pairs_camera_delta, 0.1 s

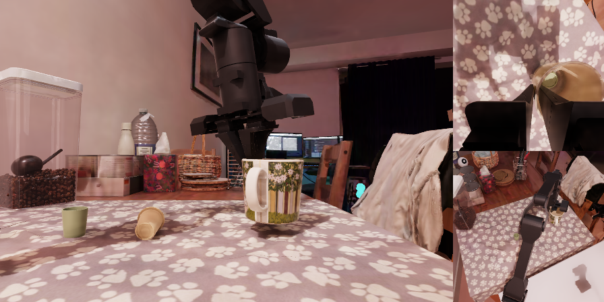R 36 26 374, 15 99 5, 70 -7 -71, 5. Camera 102, 0 -100 3

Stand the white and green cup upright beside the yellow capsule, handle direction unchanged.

position x=-49 y=+5 z=-2 rotation rx=+0.0 ry=+0.1 rz=-0.2 grip=-5
